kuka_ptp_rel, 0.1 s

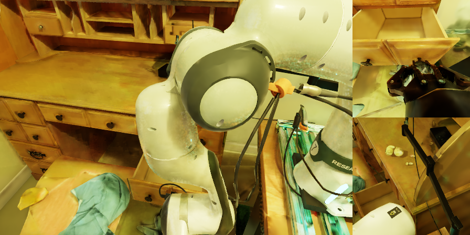R joints 19 76 3 -110 -80 130 12, 331 -9 -267, 5 -76 -65, -100 -5 -2, 35. Camera 282 418 509, 20 -77 -61, -97 -25 0

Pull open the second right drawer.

PTP_REL {A1 0.26, A2 0.13, A3 0.43, A4 0.36, A5 0.41, A6 -0.43, A7 -0.05}
GRIP(0.3)
